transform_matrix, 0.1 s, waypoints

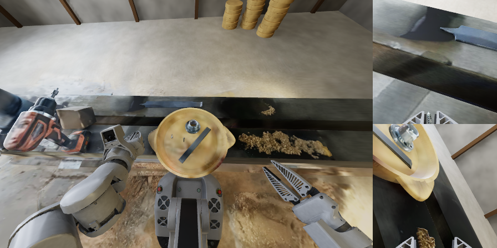R 274 -302 110, 85 39 -35, 50 -40 77, 33. L 400 251 85, 67 24 -70, 36 -93 3, 7. Base. Camera 215 3 563, 45 4 -89, 4 -100 -2
right matrix: -0.158 0.498 0.852 0.274 0.829 -0.402 0.389 -0.302 0.537 0.768 -0.349 0.110; gripper: 0.033
left matrix: 0.649 0.363 0.668 0.400 0.274 -0.931 0.240 0.251 0.709 0.027 -0.704 0.085; gripper: 0.007
base: 0.000 0.000 0.000

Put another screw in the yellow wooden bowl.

right matrix: -0.161 0.498 0.852 0.274 0.829 -0.401 0.390 -0.301 0.536 0.769 -0.348 0.109
left matrix: 0.663 0.294 0.688 0.400 0.230 -0.955 0.187 0.239 0.712 0.034 -0.701 0.089; gripper: 0.006
base: -0.001 0.001 -0.001
